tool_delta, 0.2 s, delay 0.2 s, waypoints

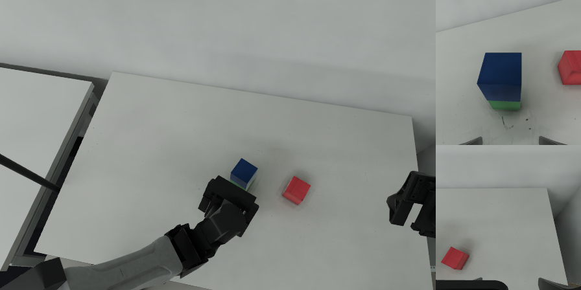R 366 533 122, 14 68 72, 98 0 -19, 74. L 28 722 170, 39 57 72, 86 5 -51, 73. Camera 767, 0 90 43, 100 1 0

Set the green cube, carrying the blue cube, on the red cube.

R500500500501499500501 L524492493494511499501
